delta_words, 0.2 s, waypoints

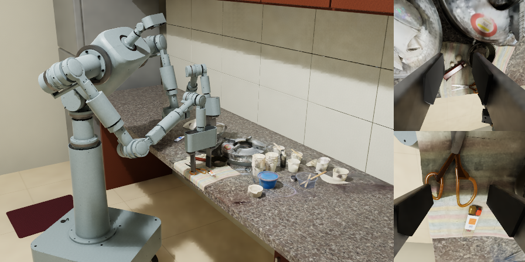R 18 813 1761, 0 100 -1, 82 1 58, 75. L 70 718 1934, 13 97 -19, 55 -23 -81, 37. Camera 845, 0 34 94, 100 0 0

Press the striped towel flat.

R left 13 down 11 near 4 cw 1 open 13 L right 2 down 1 away 2 tipnear 1 close 1
